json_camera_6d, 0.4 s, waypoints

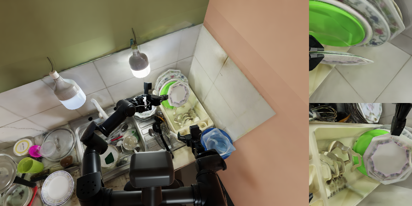R 207 174 1076, -15 -43 89, 98 -19 7, 107. L 79 -41 1144, 79 -24 56, 61 24 -76, 4. Camera 1194, -2 -47 -88
{"right": {"position": [0.207, 0.174, 1.076], "rotation": [-0.143, -0.883, -0.447, 0.979, -0.193, 0.068], "gripper": 0.107}, "left": {"position": [0.079, -0.041, 1.144], "rotation": [-0.042, -0.941, -0.337, 0.607, 0.244, -0.757], "gripper": 0.004}}

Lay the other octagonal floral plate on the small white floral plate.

{"right": {"position": [0.207, 0.174, 1.076], "rotation": [-0.143, -0.883, -0.447, 0.979, -0.193, 0.068], "gripper": 0.107}, "left": {"position": [0.060, -0.007, 1.114], "rotation": [-0.447, -0.855, -0.264, 0.607, -0.073, -0.791], "gripper": 0.000}}
